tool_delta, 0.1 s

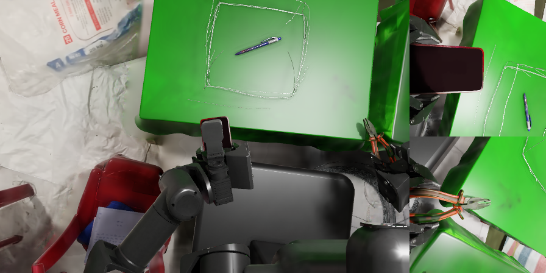R 526 1121 15, -18 84 52, 92 -5 39, 53. L 38 1055 26, 1 92 39, 99 -7 13, 79. Camera 1165, 0 100 6, 100 0 0

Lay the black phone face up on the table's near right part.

R500500500500500500460 L506527500495500512485
